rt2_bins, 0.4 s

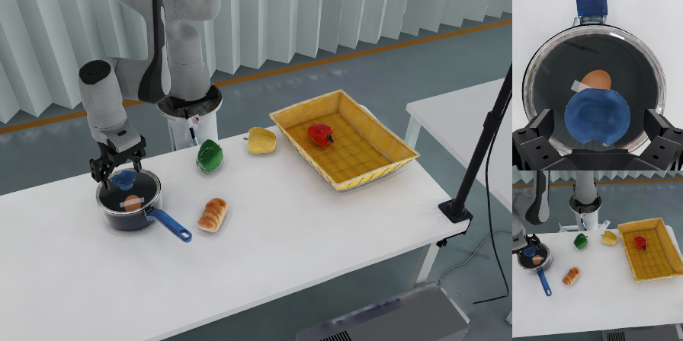R 465 -344 133, 0 0 -100, 33 -94 0, 85. Camera 1455 -422 1050, -65 31 -69, 43 90 0

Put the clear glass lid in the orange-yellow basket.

0 128 128 157 128 128 128 1
